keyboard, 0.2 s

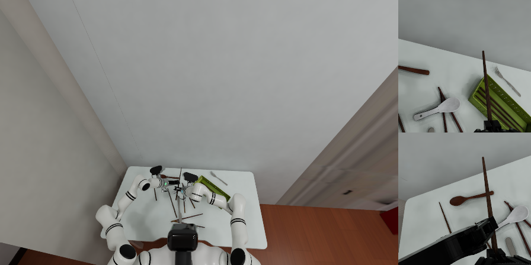R -153 1078 497, -44 80 42, 86 50 -6, 6. L -153 1071 542, 48 78 40, 86 -50 -5, 5. Camera 1306, 0 72 70, 100 0 0

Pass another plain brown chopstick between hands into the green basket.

R> w1 x6 L> x5
